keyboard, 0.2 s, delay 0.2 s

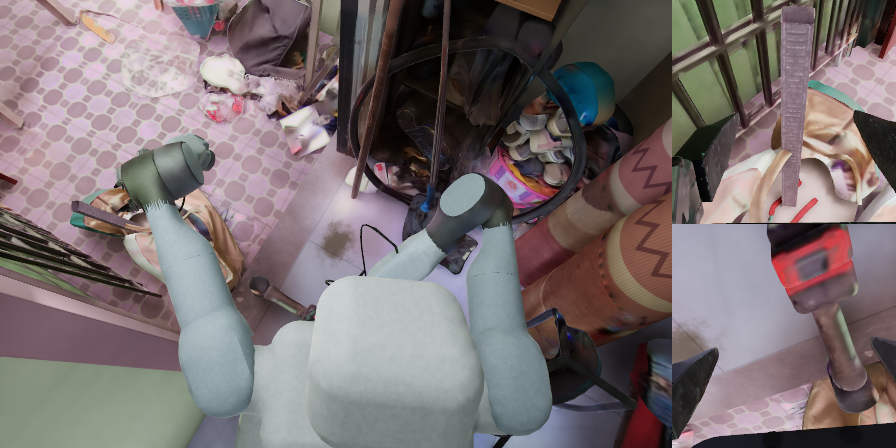R -35 1242 213, -26 94 20, -74 -6 -67, 101. L -601 1099 480, -83 53 -19, -25 -5 97, 74. Camera 1427, 1 94 35, 100 -1 0

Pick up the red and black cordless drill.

R> a10 f2 s4 i1 q5
